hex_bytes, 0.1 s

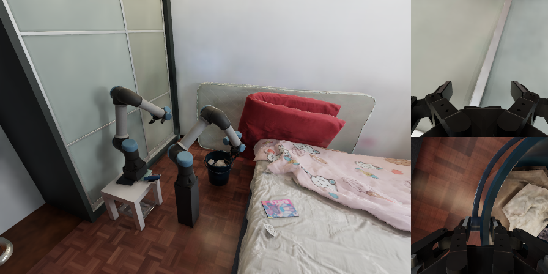R 284 1172 1610, -9 100 -1, -99 -9 -8, 28. L -582 857 1872, -72 56 41, -26 32 -91, 85. Camera 1485, 0 49 87, 100 0 0

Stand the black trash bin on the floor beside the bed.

97B7FB7F37FE8027E6FEB800800800800800800000
